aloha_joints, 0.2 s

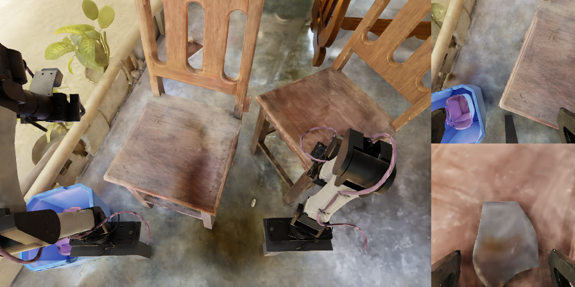R joints -29 98 13 47 7 4, 274 -485 515, 62 -49 -62, -60 -80 2, 71. L joints 13 73 91 -80 6 10, 270 355 815, 48 1 -88, 2 -100 0, 90. Camera -134 -44 1367, 47 -1 -88, -2 -100 0
[0.227, 1.281, 1.595, -1.394, 0.101, 0.179, 1.00, -0.505, 1.709, 0.219, 0.822, 0.127, 0.067, 0.80]

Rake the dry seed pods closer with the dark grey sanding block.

[0.227, 1.281, 1.595, -1.394, 0.101, 0.179, 1.00, -0.505, 1.649, 0.221, 0.754, 0.127, 0.066, 0.80]
